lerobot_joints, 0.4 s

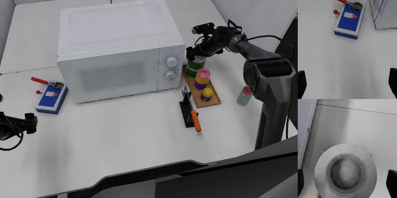R joints -4 118 -94 9 36 -17, 538 -317 124, 54 7 -84, 13 -99 0, 99. L joints 20 59 -39 -26 40 41, 269 349 220, 66 -4 -75, -6 -100 0, 99. Camera -142 37 796, 58 -12 -80, -19 -98 0
{"right_j1.pos": -4.1, "right_j2.pos": 118.0, "right_j3.pos": -93.9, "right_j4.pos": 8.9, "right_j5.pos": 36.1, "right_j6.pos": -16.5, "right_grip.pos": 99, "left_j1.pos": 20.1, "left_j2.pos": 58.8, "left_j3.pos": -39.1, "left_j4.pos": -25.8, "left_j5.pos": 40.2, "left_j6.pos": 40.8, "left_grip.pos": 100}

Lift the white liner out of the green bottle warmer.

{"right_j1.pos": -4.0, "right_j2.pos": 120.2, "right_j3.pos": -95.0, "right_j4.pos": 9.5, "right_j5.pos": 34.7, "right_j6.pos": -17.0, "right_grip.pos": 100, "left_j1.pos": 20.1, "left_j2.pos": 58.8, "left_j3.pos": -39.1, "left_j4.pos": -25.8, "left_j5.pos": 40.2, "left_j6.pos": 40.8, "left_grip.pos": 100}
